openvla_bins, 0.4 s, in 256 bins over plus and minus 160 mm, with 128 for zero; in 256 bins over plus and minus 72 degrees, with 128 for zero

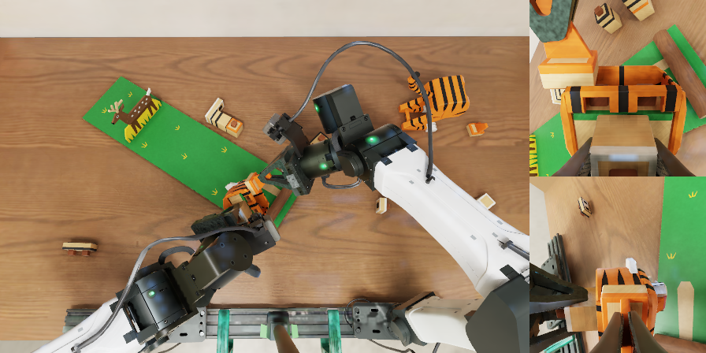R 1 0 614, -82 26 51, 32 -53 78, 5. L -50 73 625, 28 -49 83, 46 83 33, 31. Camera 784, 0 -33 -95

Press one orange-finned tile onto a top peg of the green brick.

122 112 123 134 126 129 0 128 128 128 128 128 128 0
